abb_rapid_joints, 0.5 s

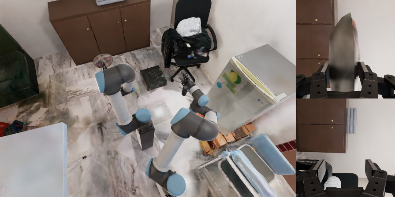R joints -148 -51 95 -213 -31 -101, 405 410 192, -3 99 -10, -1 10 99, 58. L joints -86 -68 140 -251 -99 -90, -129 768 188, 10 100 -1, -1 1 100, 40. Camera -158 -186 1177, 20 45 -87, 91 -41 0
T_ROB_R: MoveAbsJ [-148.0,-50.6,95.3,-213.2,-30.7,-100.7], vmax, fine, tool0;
T_ROB_R: g_MoveTo 57.7;
T_ROB_L: MoveAbsJ [-86.0,-68.1,140.0,-251.1,-99.3,-90.1], vmax, fine, tool0;
T_ROB_L: g_MoveTo 40.0;

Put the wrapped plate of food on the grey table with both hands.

T_ROB_R: g_MoveTo 57.8;
T_ROB_L: MoveAbsJ [-68.8,-67.6,137.9,-249.8,-96.5,-89.9], vmax, fine, tool0;
T_ROB_L: g_MoveTo 0.1;
